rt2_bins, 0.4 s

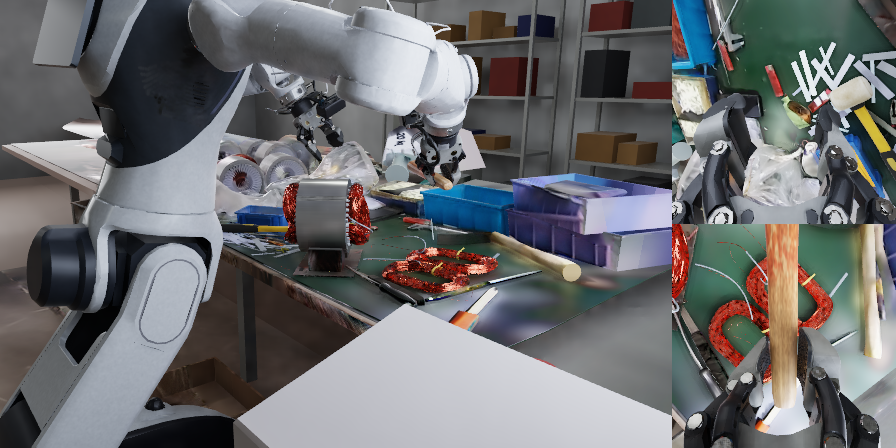R 428 -276 205, 45 41 -79, 84 -49 22, 24. L 432 100 232, 42 -34 -84, -90 -2 -44, 57. Camera -448 -1048 396, 60 76 -24, 79 -62 0

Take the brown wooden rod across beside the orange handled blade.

0 122 91 121 132 133 104 255 118 138 113 123 141 147 132
